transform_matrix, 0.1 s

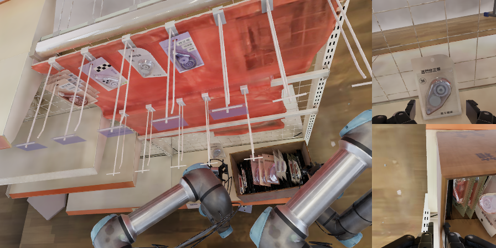R 425 -438 268, 53 1 -85, 0 100 1, 16. L 547 76 115, 86 3 -51, -6 -98 -16, 76. Camera 109 -233 1593, 42 29 -86, -2 -94 -33
right matrix: -0.850 -0.005 0.527 0.425 -0.001 1.000 0.008 -0.438 -0.527 0.006 -0.850 0.268; gripper: 0.016
left matrix: 0.508 -0.062 0.859 0.547 -0.172 -0.985 0.030 0.076 0.844 -0.163 -0.511 0.115; gripper: 0.076

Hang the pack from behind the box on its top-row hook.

right matrix: -0.850 -0.005 0.527 0.425 -0.001 1.000 0.009 -0.438 -0.527 0.007 -0.850 0.268
left matrix: 0.476 -0.040 0.878 0.598 -0.170 -0.984 0.048 0.075 0.863 -0.173 -0.476 0.087
